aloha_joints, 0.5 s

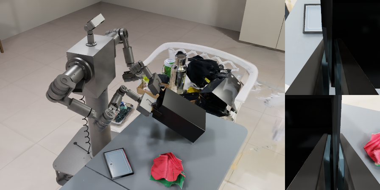R joints 143 -108 -9 77 -1 -90 -87, 448 3 212, 82 10 -56, 13 -99 2, 4. L joints -107 -102 157 -115 25 124 -62, 407 211 214, 52 11 -85, 18 -98 -2, 4. Camera 878 -1468 1406, -29 77 -56, 94 35 0
[-1.869, -1.787, 2.746, -2.013, 0.441, 2.171, -1.082, 0.04, 2.490, -1.886, -0.158, 1.348, -0.022, -1.572, -1.511, 0.05]

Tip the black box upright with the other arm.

[-1.948, -1.850, 2.721, -2.044, 0.404, 2.291, -1.051, 0.00, 2.537, -1.900, -0.100, 1.421, 0.015, -1.648, -1.567, 0.00]
